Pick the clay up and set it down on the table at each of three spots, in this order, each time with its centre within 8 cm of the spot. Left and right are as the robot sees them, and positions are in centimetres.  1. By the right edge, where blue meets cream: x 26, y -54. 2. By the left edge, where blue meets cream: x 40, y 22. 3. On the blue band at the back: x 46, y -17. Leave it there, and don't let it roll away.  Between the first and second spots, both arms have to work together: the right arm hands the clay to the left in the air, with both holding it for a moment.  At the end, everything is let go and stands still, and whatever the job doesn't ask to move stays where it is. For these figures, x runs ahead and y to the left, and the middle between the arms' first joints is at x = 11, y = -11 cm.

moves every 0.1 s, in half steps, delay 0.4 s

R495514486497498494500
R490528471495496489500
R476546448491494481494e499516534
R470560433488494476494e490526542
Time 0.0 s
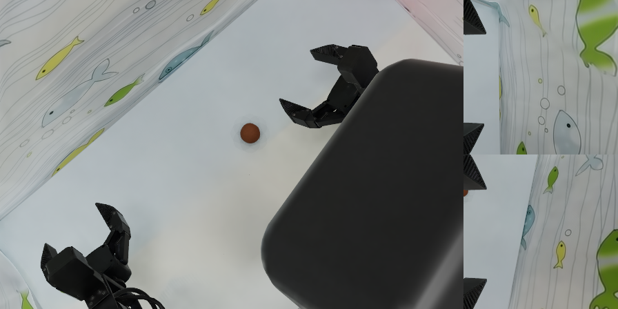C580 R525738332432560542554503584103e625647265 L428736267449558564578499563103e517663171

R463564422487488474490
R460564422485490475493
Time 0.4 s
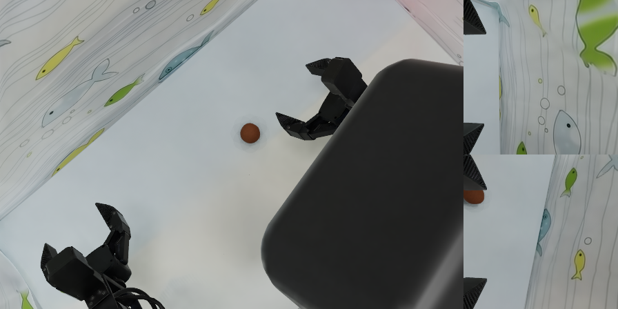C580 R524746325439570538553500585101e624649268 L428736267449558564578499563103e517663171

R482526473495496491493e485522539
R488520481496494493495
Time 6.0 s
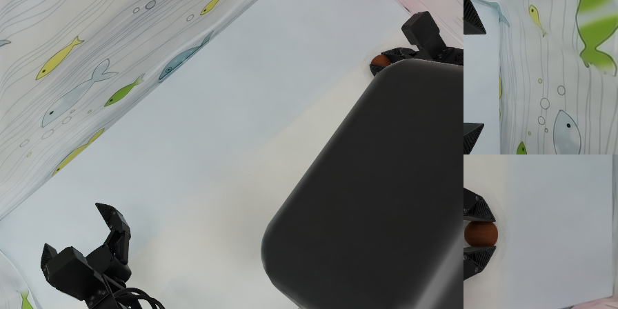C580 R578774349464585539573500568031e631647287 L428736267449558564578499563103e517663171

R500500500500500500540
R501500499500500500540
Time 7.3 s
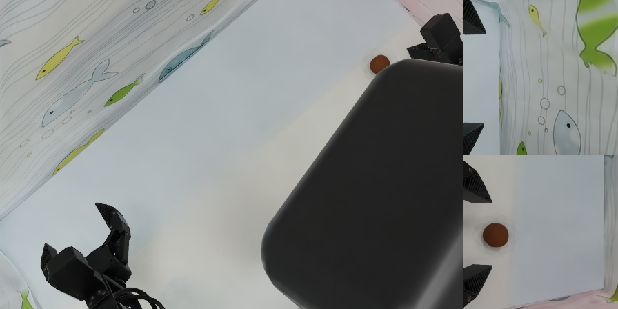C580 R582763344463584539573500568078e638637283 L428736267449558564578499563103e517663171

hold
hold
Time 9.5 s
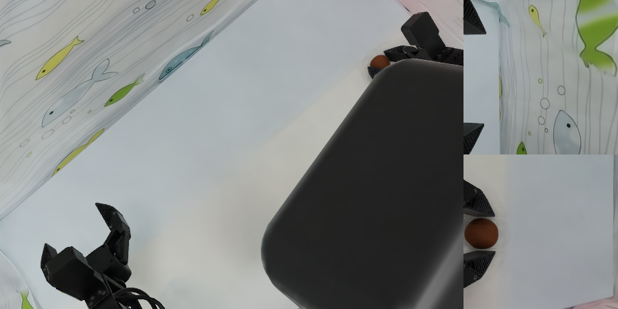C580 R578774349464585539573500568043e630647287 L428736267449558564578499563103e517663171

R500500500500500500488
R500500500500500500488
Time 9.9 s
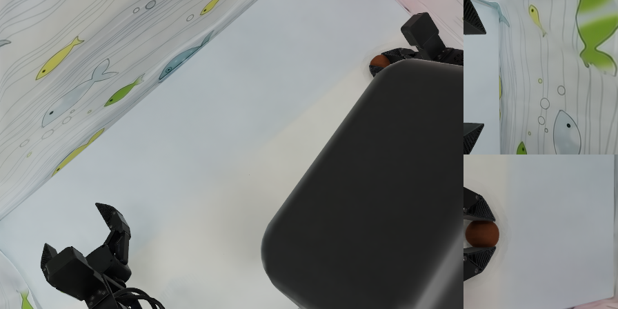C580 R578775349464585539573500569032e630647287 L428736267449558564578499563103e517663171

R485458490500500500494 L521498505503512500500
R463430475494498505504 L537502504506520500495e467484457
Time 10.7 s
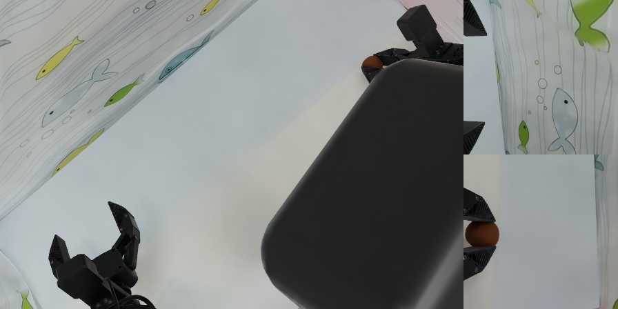C580 R568761342458585531572510569031e637639286 L435734270460553575587496550100e511660164

R399468439455486531500 L575498512513542502500
R399470439455486531500 L570498513511540503500
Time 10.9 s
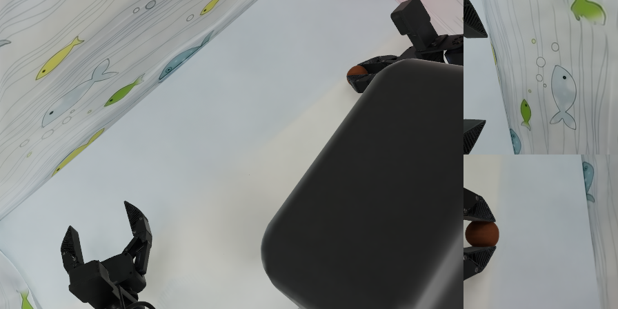C580 R559754335448584516566528569031e638637289 L443733272470549582593495537097e509658161

R399470442455486531500 L566494515513540502500
R399470439454486533500 L567494516513540502495
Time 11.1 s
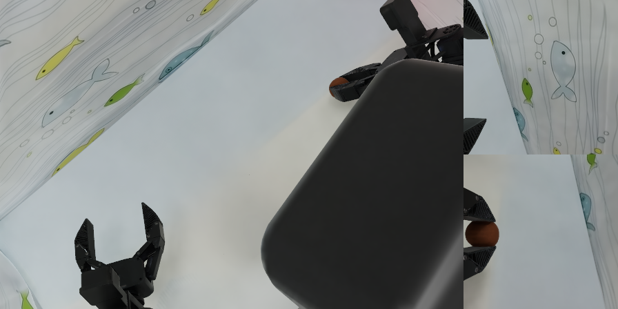C580 R548750328439579499559546566031e637638294 L451732273483545587597494523095e506657159

R397470440454486533500 L565496516513540502495
R393470439454486533500 L566494518513540502494
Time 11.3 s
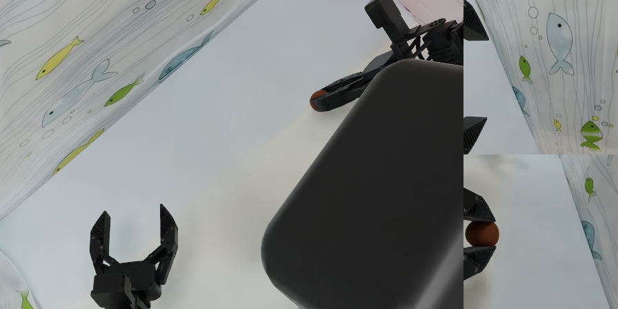C580 R538747320431570483549563560031e634642298 L459732274496541591600494507092e503657159

R393468439454488533500 L563494518511538503500
R397470440457488530500 L550494516511532503500
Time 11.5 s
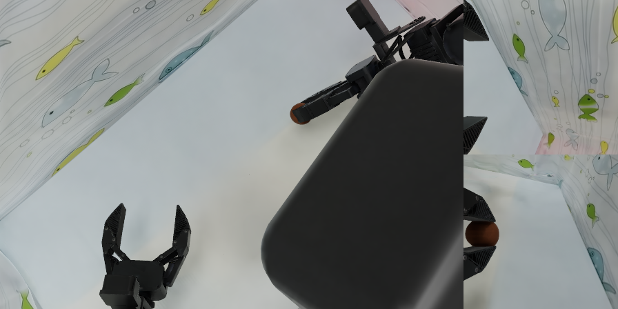C580 R528743313424557469538578550031e628647302 L467731276509536593600494492092e500658160

R401472442458488528500 L541494514510526502500
R419478455467490523500 L528496512507518502495
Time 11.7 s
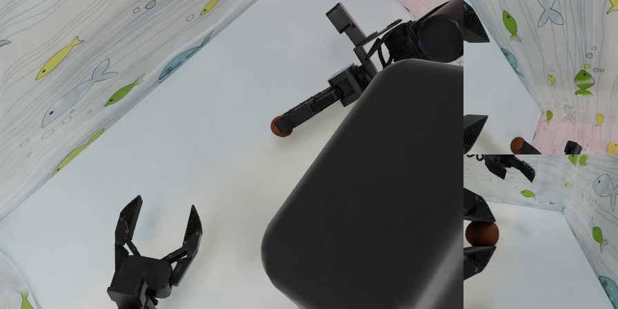C580 R519740307420542456526589537031e621653306 L474730277523532592597495478088e497660162

R437484466477492516500 L524496511504514502495
R460490478484494509500 L518498508503510500494
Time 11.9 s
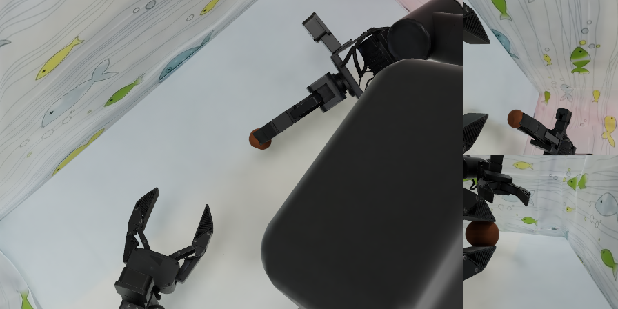C580 R509737300419524447514597522031e610659308 L481730278535529589594497465086e494661165

R471492484488496508500 L515496508503508500500
R485496492493498504500 L510498505
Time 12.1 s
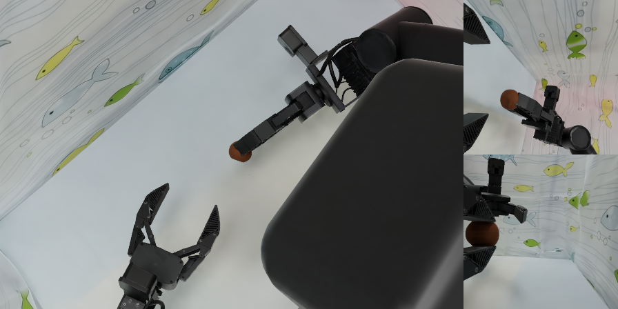C580 R500734294419508441504600508031e600664309 L484729279542526587590498457085e492663168

R493500496 L503498503
hold
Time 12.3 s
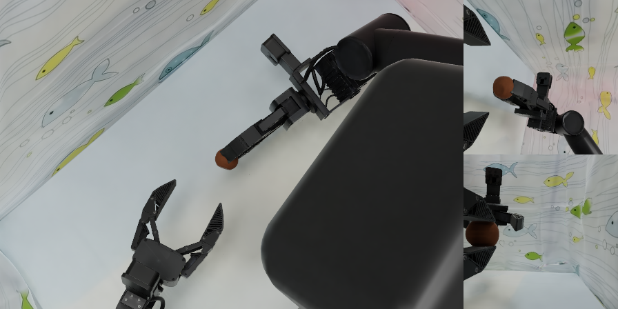C580 R495732291421500439499600501031e592666310 L487729280545525585588499453082e491663169

hold
hold
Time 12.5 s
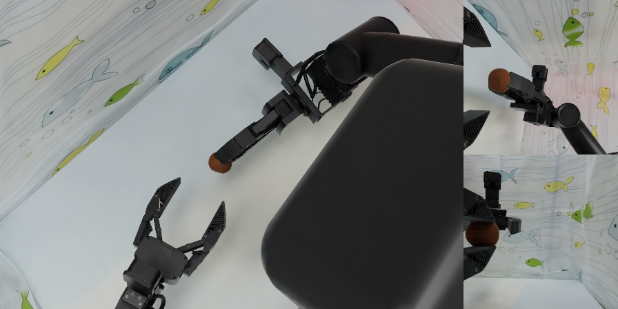C580 R493732290421496438496600497031e588667310 L488729280547525585587499451080e491664170

hold
L512506522501502499495
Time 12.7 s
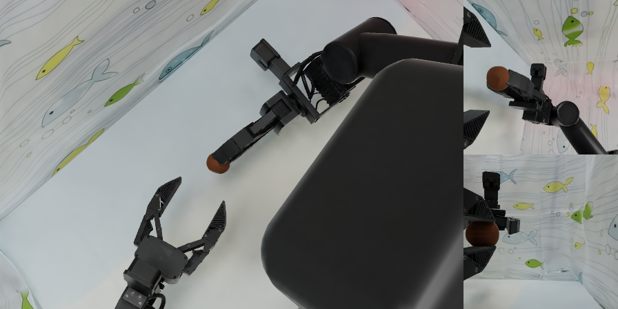C580 R492732290421495438496600497031e587667310 L488729281548525584587500451079e491664170

L521510540501502499495
L525510550501500501491
L522510550501498501493
L519508537500500500491
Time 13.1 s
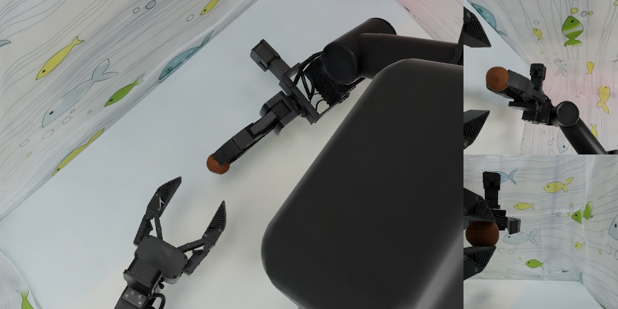C580 R492732290421495438496600497031e587667310 L488729281548525584587499451079e491664171

L513506529500500500494
L506504519500500500491
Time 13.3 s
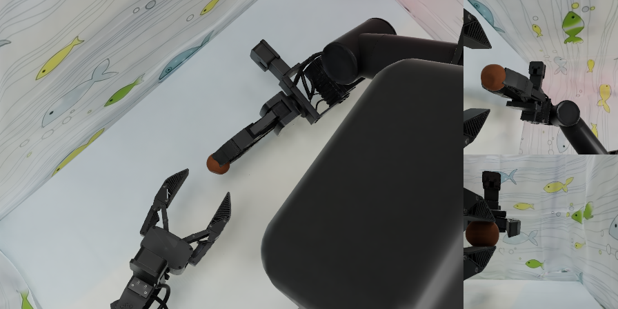C580 R492732290422495438496600497031e587667310 L491730285548524584587500450075e491666174

L507502513501500499494
L501502507500500500488
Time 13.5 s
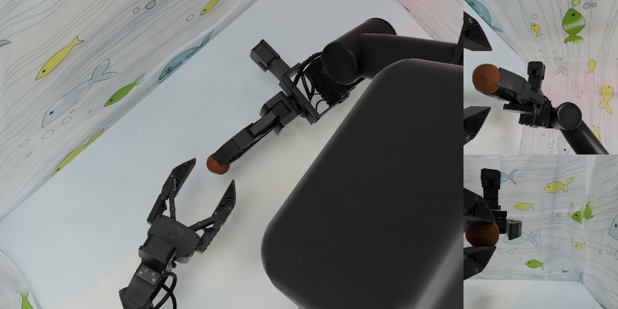C580 R492732290422495438496600497031e587667310 L493731290548524584587500450070e492667177

L500502503500500500488
L499500501500500500488
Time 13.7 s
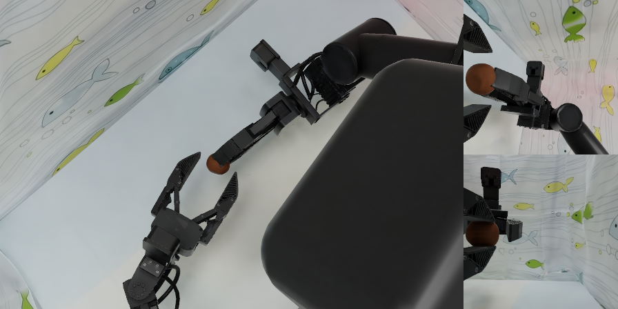C580 R492732290422495438496600497031e587667310 L494732292548524584587500450066e493668179

L500500500500500500488
L500498500500500500488
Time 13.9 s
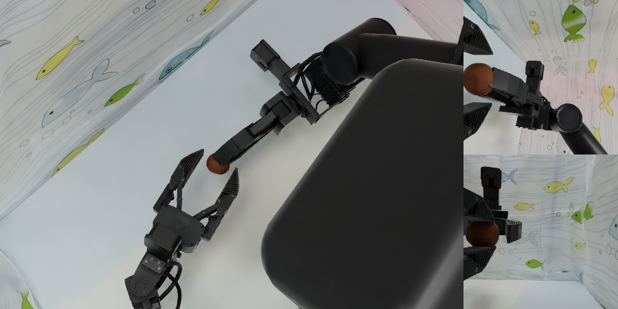C580 R492732290422495438496600497031e587667310 L495732293548524584587500450061e493668180

L500500500500500500488
L500500500499500499488
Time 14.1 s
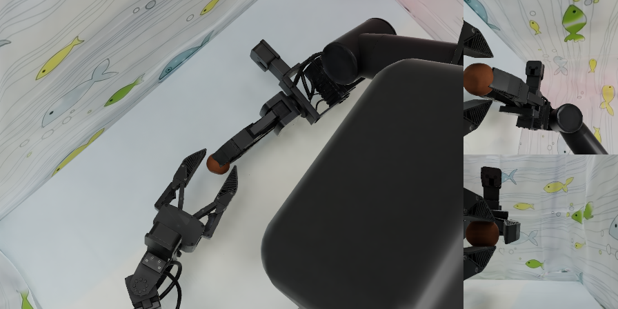C580 R492732290422495438496600497031e587667310 L495732293548524584587500450053e493668180

L500500500499498499488
L499500499500498500488
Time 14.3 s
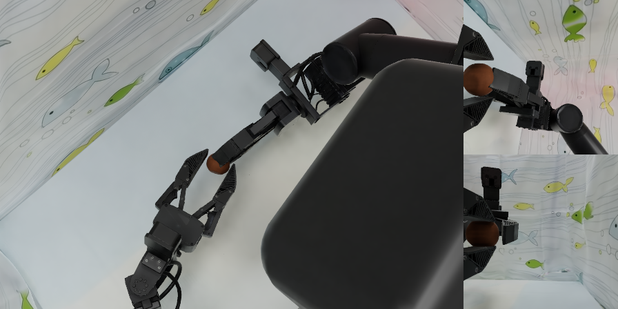C580 R492732290422495438496600497031e587667310 L495732293548524584587500450046e493668180

L499500499500500500488
L499500501500500500488
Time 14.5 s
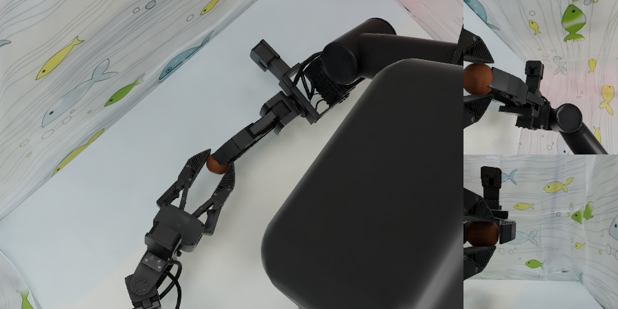C580 R492732290421495438496600497031e587667310 L495732293549524584587500450040e493668180

L499500501500500500494
L499500501500500500494
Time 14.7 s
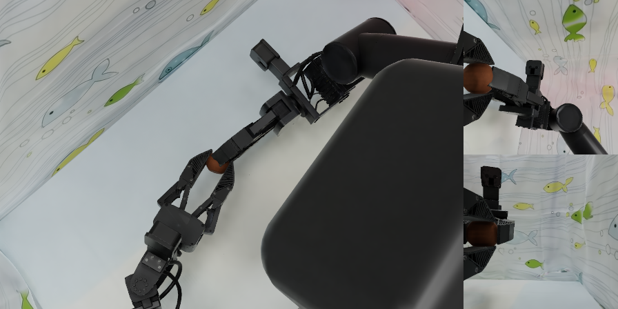C580 R492732290421495438496600497031e587667310 L495732293548524584587500450036e493668180

L499500501500500500494
L499500501500500500504
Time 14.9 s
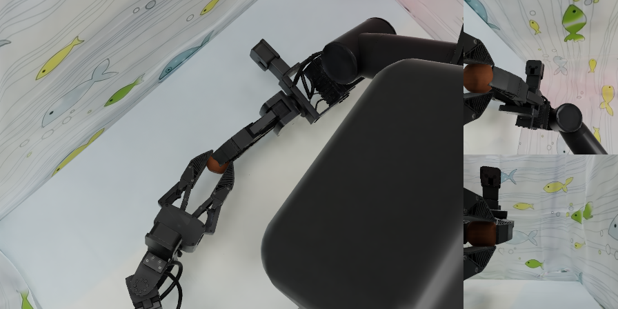C580 R492732290421495438496600497031e587667310 L495732293548524584587500450034e493668180

hold
hold
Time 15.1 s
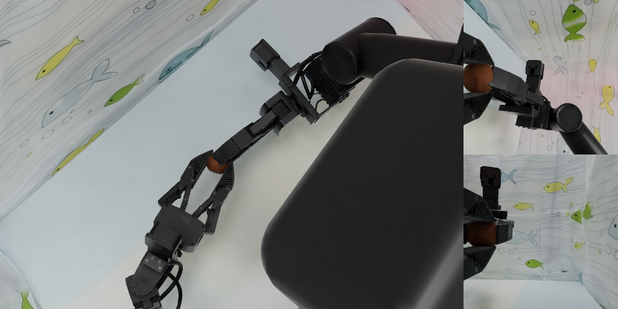C580 R492732290421495438496600497031e587667310 L495732293548524584587500450034e493668180

R500498500500500500540
R501498501500500500540
R519502518500500500539
R536504532503502500521
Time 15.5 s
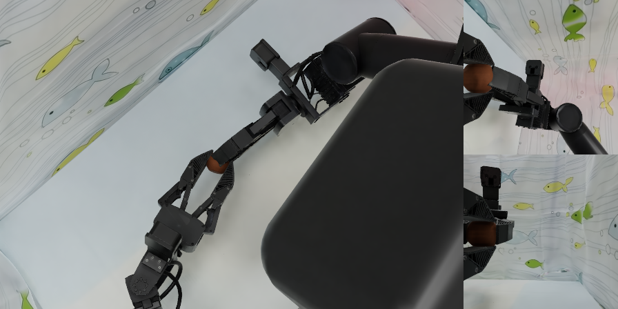C580 R492732290421495438496600497031e587667310 L495732293549524584587500450035e493668180

R554508551511508498510 L489496480500498500500
R562504563520514498500 L477492461497496500500
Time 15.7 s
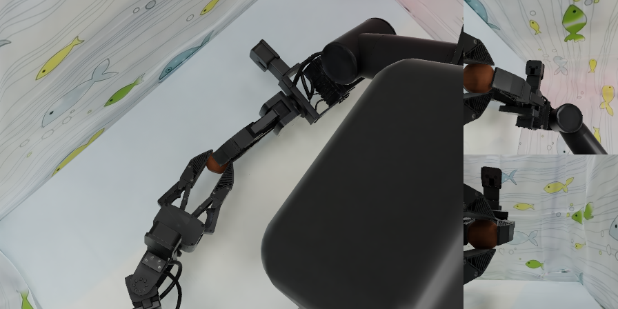C580 R492732289422495438496600496048e587667310 L495732293548524584587500450035e493668180

R556502560528522495500 L452508435487482498500
R545498551531526495500 L437520422477468496500
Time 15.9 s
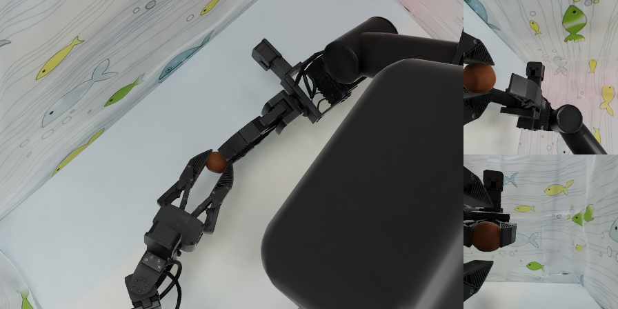C580 R494731291422494438495600496072e588667310 L495732293548524584587500450035e493668180

R544494544533526497500 L433534417470458495500
R542496545534526495500 L437536422469454493500
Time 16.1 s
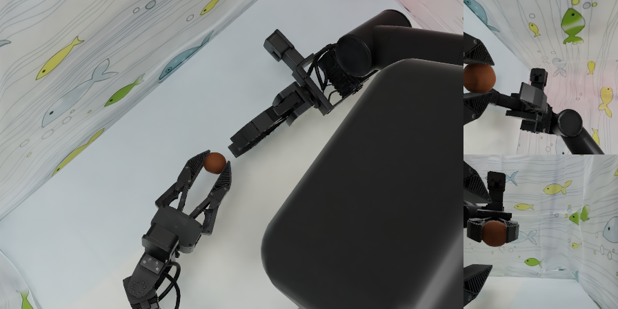C580 R499732296420497440496600501078e593665311 L493731292547524585587500451035e493667178

R541496547533526497500 L440538427471454492500
R540496545533526497500 L440538430471454492500
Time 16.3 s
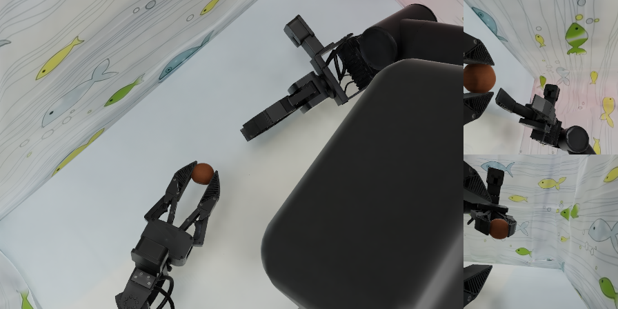C580 R504732302415505448498599512078e603663309 L486732286540528587591497460035e493665172

R541498547534526495500 L437538433469452493500
R541494544533526497500 L437534436470452495500
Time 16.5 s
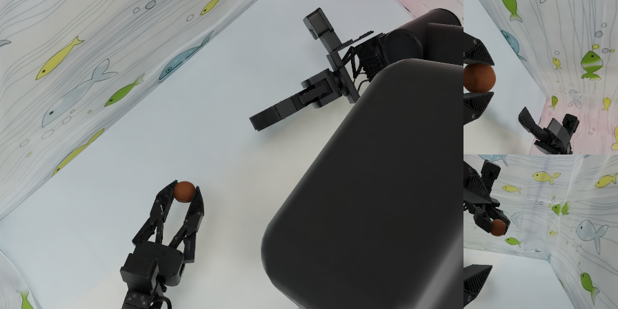C580 R507732307411512457501597524078e611660305 L478736279525537589597492476035e496661164

R536496538527522497500 L438532437472452493500
R529498531523520498500 L435532437472452493500
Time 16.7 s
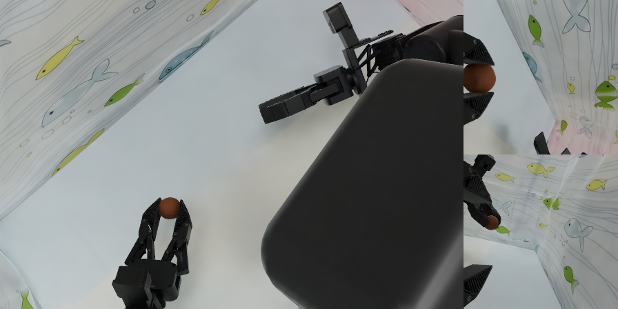C580 R511731312407517467504593536078e618657301 L470740272511546588599488494035e500658159

R519496526517514498500 L433532440472452493500
R515498519511510498500 L431530441472452493500
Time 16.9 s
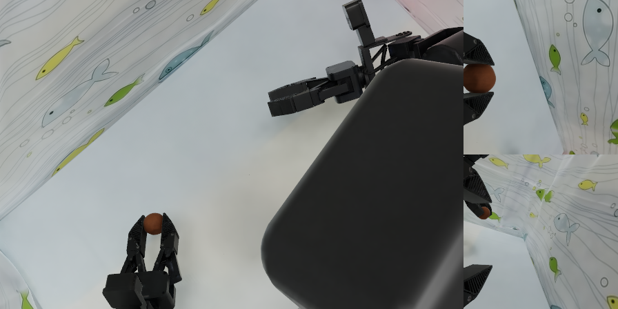C580 R514731316405522478509588546078e623654296 L463744266496556583598486514035e504655157

R508498514507506499500 L428534444472452493500
R504500507 L421538448473452495500
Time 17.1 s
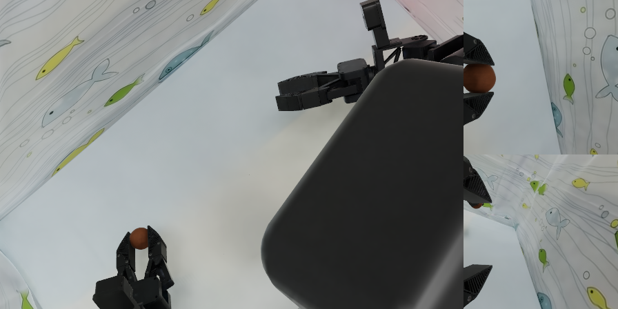C580 R518730320404524487514583554078e625652291 L456748259484565574594487532035e508655156

R500500506 L428552455479460498500
R500498506 L437564463484470498500e469530543
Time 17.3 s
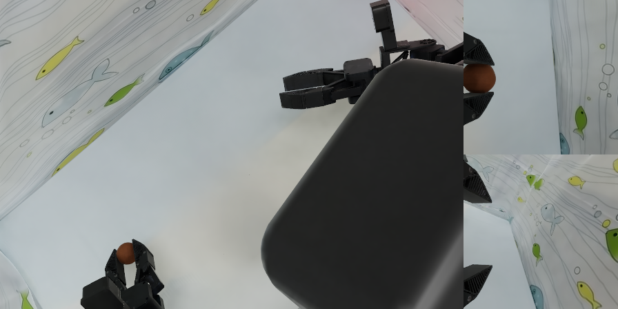C580 R519730321404525492517580557078e627651289 L449752252473573563586489550035e512655158

R500498506 L461562473490484498500e460518521
R501500504 L474546486
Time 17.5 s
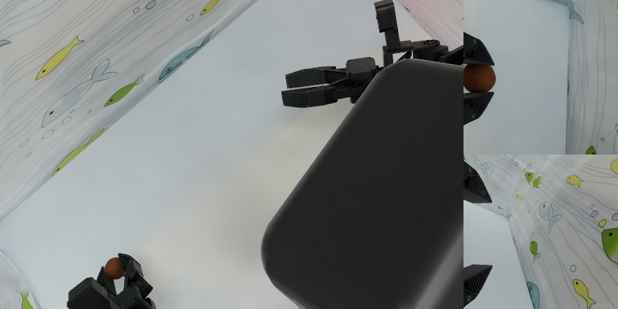C580 R520730322404526494518580558078e627651288 L442757245465580548576494565035e514658162

L487534493
L495526494
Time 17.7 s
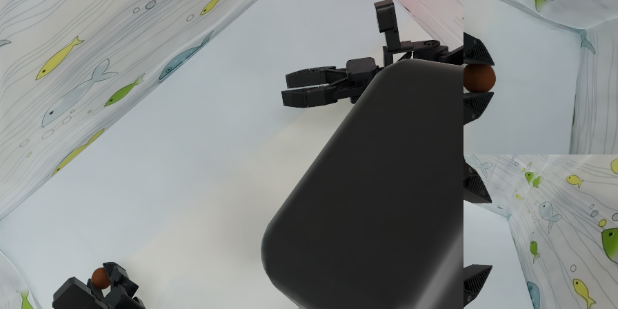C580 R520730322404526494518579558078e627651288 L435763240460584537566498575035e513662167

L496516498
L497512500e479498492
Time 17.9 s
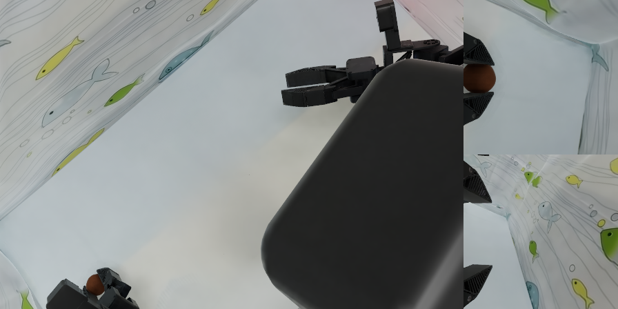C580 R520730323404526494518579558078e627651288 L431769237459585533563500578035e509663170

L499506501e480496491
hold
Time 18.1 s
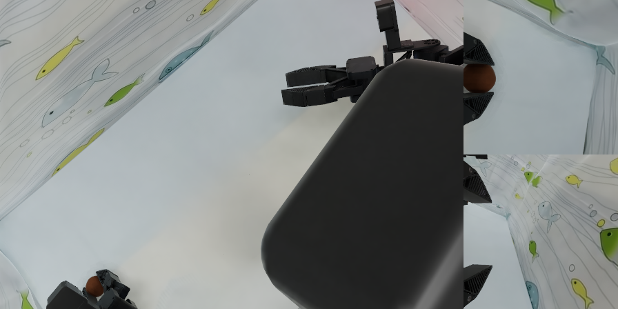C580 R520730323404526495518579558078e627651288 L431772236459585533563500578034e508664171

hold
hold
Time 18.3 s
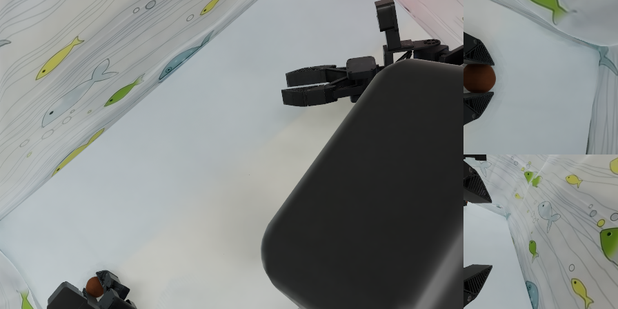C580 R520730323404526495518579558078e627651288 L430773236459585533562500578034e507664171

hold
L500498500500498500540
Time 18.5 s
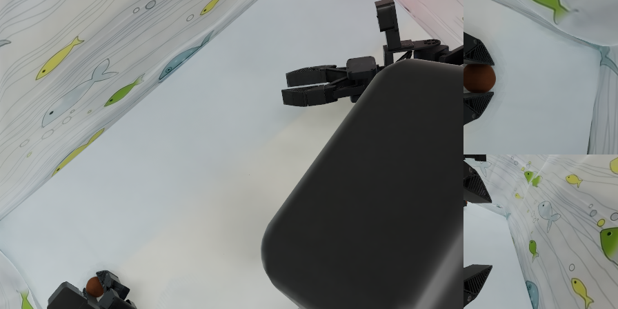C580 R520730323404526495518579558078e627651288 L430774236459585533563500578034e505664170

L500498500500498500540
L509484495500500500536
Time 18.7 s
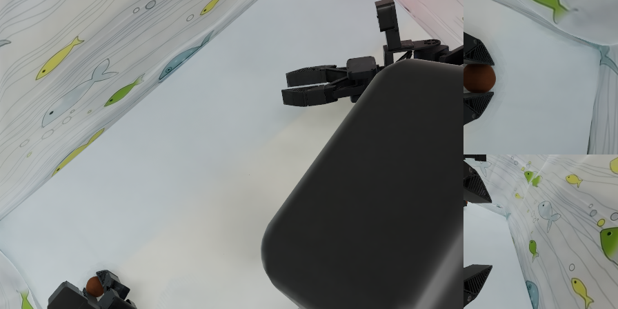C580 R520730323404526495518579558078e627651288 L430774236459585533563500578034e505664170

L516470485500500500518
L523458475500500500507
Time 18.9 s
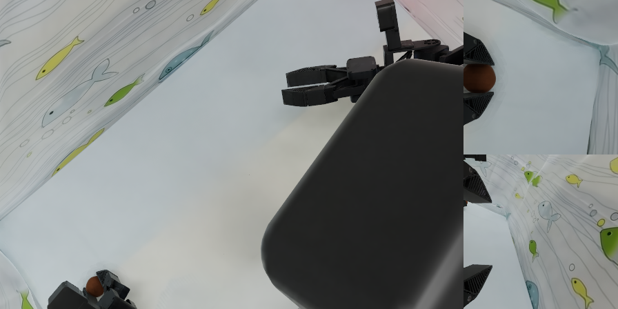C580 R520730323404526495518579558078e627651288 L430774236459585533563500578038e505664170

L528456471e517468451
L523464475e510472458
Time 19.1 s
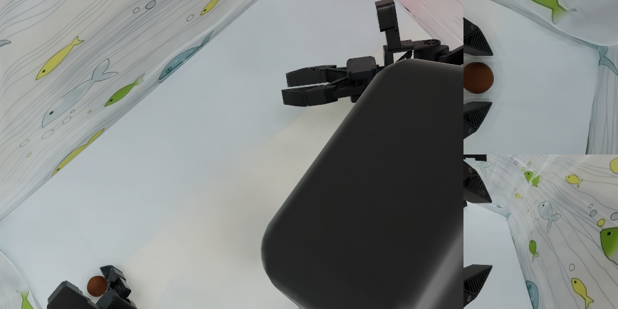C580 R520730323404526495518579558078e627651288 L430773236459585533563500578066e505664169

L520474478
L512486486
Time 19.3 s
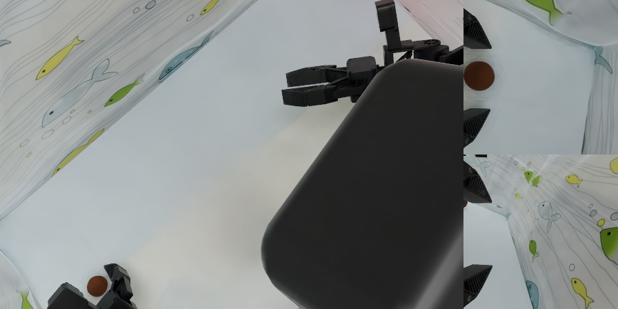C580 R520730323404526495518579558078e627651288 L432769236459584534563500578077e507662167

L505496490
L502500493
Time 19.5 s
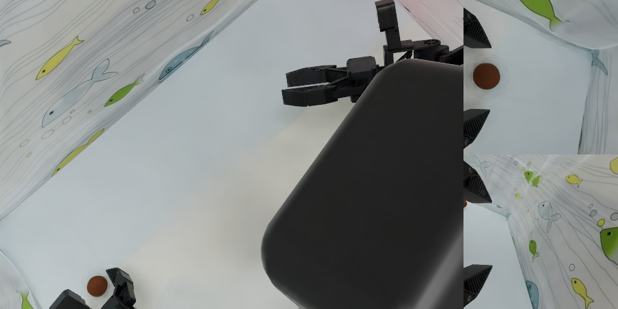C580 R520730323404526495518579558078e627651288 L434765234458584534563499578078e509660163

L500500494
L500500494
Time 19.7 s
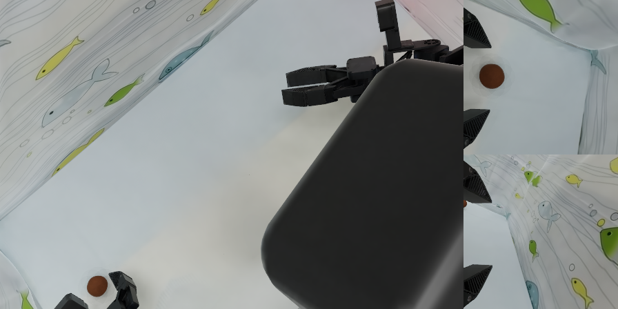C580 R520730323404526495518579558078e627651288 L435762233459584534563499578078e509658161

hold
hold
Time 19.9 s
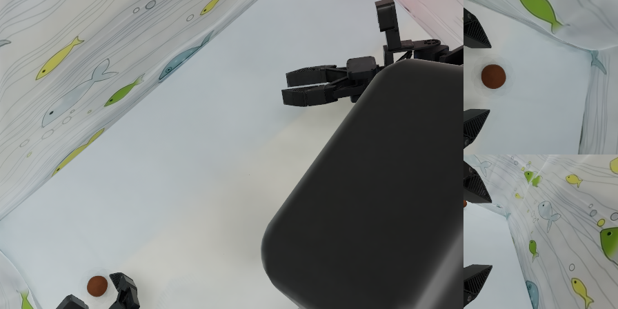C580 R520730323404526495518579558078e627651288 L436762232459585534563499578078e510657160

hold
L491518505
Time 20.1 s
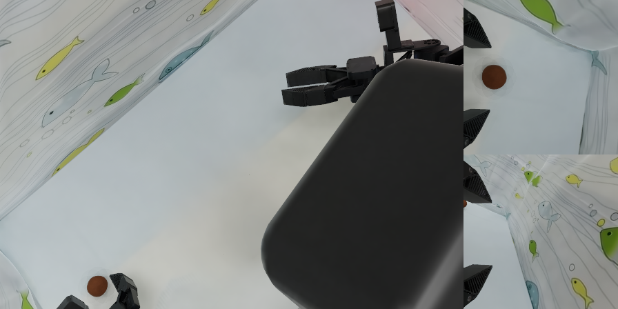C580 R520730323404526495518579558078e627651288 L436762232459585534563500578078e510657160

L481538512
L477544522
L478540526
L482530522500500500494
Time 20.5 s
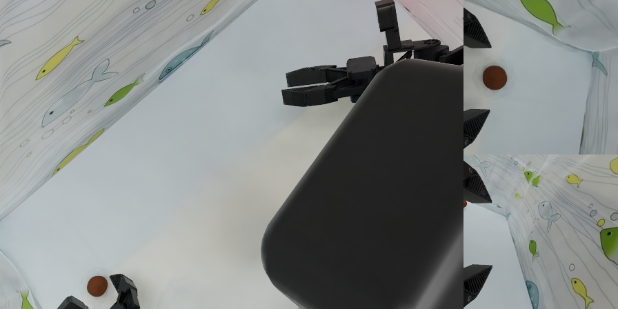C580 R520730323404526495518579558078e627651288 L435763231459585533563500578078e509658160

L488522519500500500494
L491512517503500500488
